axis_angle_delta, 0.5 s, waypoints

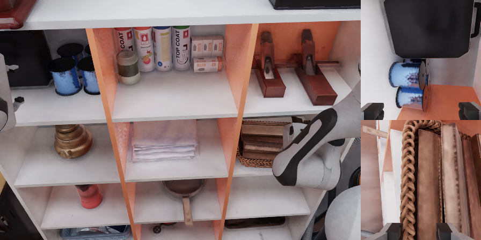R 542 -390 81, 47 14 -87, 88 -14 45, 32. L 539 404 437, 89 -37 -26, 24 -10 97, 75. Camera -141 10 907, 74 -4 -67, -6 -100 -1

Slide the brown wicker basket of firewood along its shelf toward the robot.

right position: -5.4 0.9 4.1; rotation: 0.10 0.99 0.10 8.6; gripper: 7.8
left position: 0.0 0.0 0.0; gripper: 7.8
